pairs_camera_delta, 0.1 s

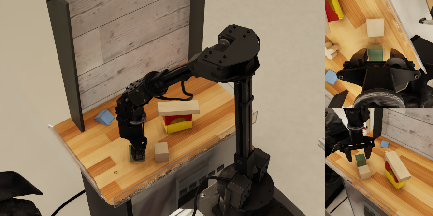R -48 81 1156, 3 67 74, 6 74 -67, 42. Camera 966, -1 -66 -75

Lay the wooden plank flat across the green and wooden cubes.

position x=+29 y=-35 z=-18 rotation rx=+1.0 ry=-0.8 rz=-0.3 grip=+9
